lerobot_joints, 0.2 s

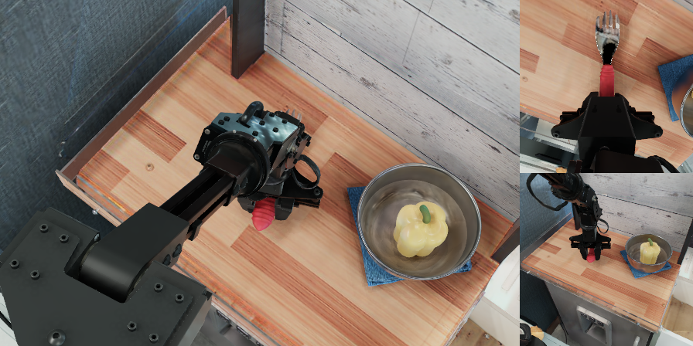R joints 11 14 29 4 44 -17, 288 63 38, 0 2 -100, 43 -90 -2, 22. Camera 72 -102 771, 30 24 -92, 62 -78 0
{"j1.pos": 11.3, "j2.pos": 13.8, "j3.pos": 28.8, "j4.pos": 3.9, "j5.pos": 43.9, "j6.pos": -16.9, "grip.pos": 42}

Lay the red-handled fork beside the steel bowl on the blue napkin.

{"j1.pos": 7.8, "j2.pos": 17.4, "j3.pos": 26.4, "j4.pos": 2.9, "j5.pos": 43.0, "j6.pos": -3.0, "grip.pos": 0}
